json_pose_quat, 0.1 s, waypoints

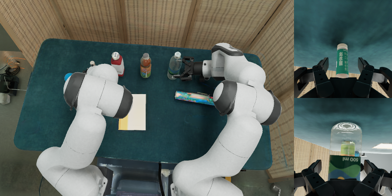R 625 -157 82, 11 94 -34, -99 9 -6, 85. L 606 317 52, 61 30 -73, -44 90 1, 60. Camera -22 -26 1188, 38 2 -93, 7 -100 1
{"right": {"position": [0.625, -0.157, 0.082], "rotation": [0.442, -0.564, 0.591, 0.370], "gripper": 0.085}, "left": {"position": [0.606, 0.317, 0.052], "rotation": [0.356, -0.207, 0.907, 0.086], "gripper": 0.060}}

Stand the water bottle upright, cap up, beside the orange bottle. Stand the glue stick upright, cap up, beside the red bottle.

{"right": {"position": [0.618, -0.212, 0.124], "rotation": [0.450, -0.568, 0.579, 0.373]}, "left": {"position": [0.572, 0.298, 0.112], "rotation": [0.355, -0.206, 0.908, 0.085]}}
